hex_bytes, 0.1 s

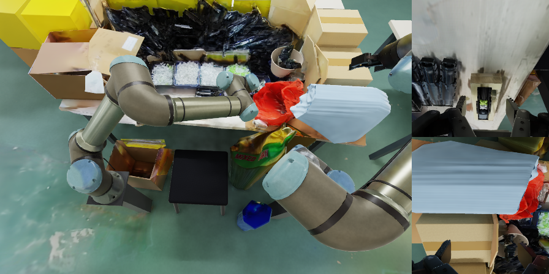R 554 548 542, 0 88 48, -100 -3 4, 88. L -2 925 618, -64 76 3, -4 0 -100, 58. Camera 972, -1 90 44, 100 1 0

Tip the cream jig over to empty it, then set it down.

8008008008008008000008077FF809800800800563
